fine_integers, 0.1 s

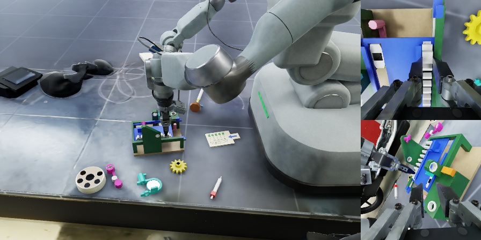R 433 -139 142, 13 89 -44, 55 -44 -72, 21. L 412 31 89, 0 2 -100, -13 99 2, 14. Camera 368 863 873, -1 -76 -65, -100 2 0
43318,-13910,14237,-20015,-5152,-4931,2131,41217,3097,8919,2021,-31349,-250,1434

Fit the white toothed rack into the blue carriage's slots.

43322,-13887,14247,-20015,-5154,-4930,2024,41204,3101,8597,1989,-31361,-246,0
